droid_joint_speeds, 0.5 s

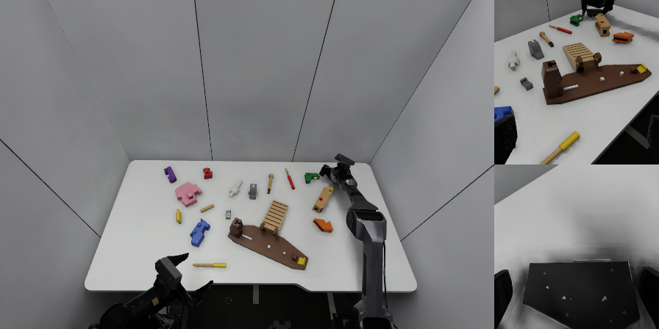R joints -1 148 -121 -25 39 47, 610 -377 21, 51 -25 -82, -53 -85 -7, 95. L joints -32 10 -16 -13 37 16, 125 184 218, 65 -62 -44, -69 -72 0, 100. Camera -101 59 970, 63 -2 -77, 0 -100 2

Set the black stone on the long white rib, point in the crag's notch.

[0.00, 0.01, -0.03, 0.02, 0.03, -0.03, 0.72, 0.00, 0.00, 0.00, 0.00, 0.00, 0.00, 0.00]
